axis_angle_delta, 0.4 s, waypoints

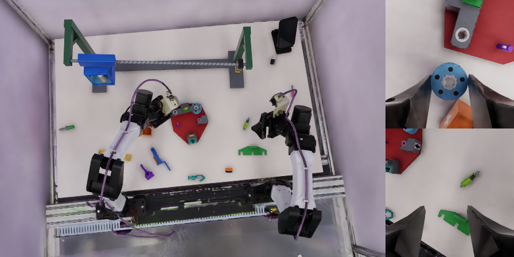R 262 -267 167, 56 50 -66, 32 -86 -39, 57. L 367 108 53, 27 -55 -79, -92 -39 -4, 45. Camera 40 21 1391, 19 -3 -98, -10 -99 1

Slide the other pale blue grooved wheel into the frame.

right position: -1.5 -1.2 1.2; rotation: 0.66 0.07 -0.75 6.5; gripper: 5.6
left position: 0.0 -1.3 -0.7; rotation: -0.90 0.13 -0.42 1.6; gripper: 0.0
